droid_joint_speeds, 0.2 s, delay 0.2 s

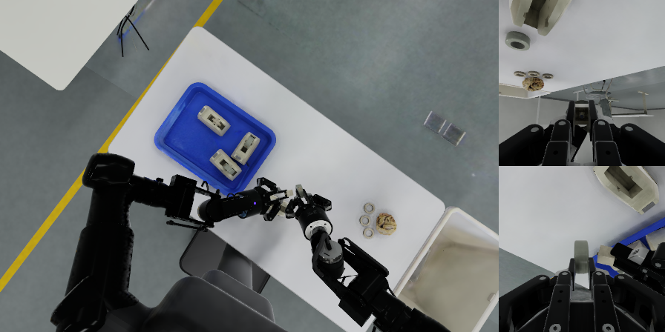R joints 74 -14 -20 92 108 -15 33, 347 -16 176, 35 35 -87, -71 71 0, 18. L joints -38 22 2 -94 121 1 27, 316 26 151, 57 -58 -59, 71 71 -1, 17. Camera 306 148 1003, 3 2 -100, 56 -83 0

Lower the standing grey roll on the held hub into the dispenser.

[0.00, 0.00, 0.00, 0.00, 0.00, 0.00, 0.00, 1.00, 0.02, -0.04, 0.00, 0.09, 0.07, 0.12, -0.03, 0.99]
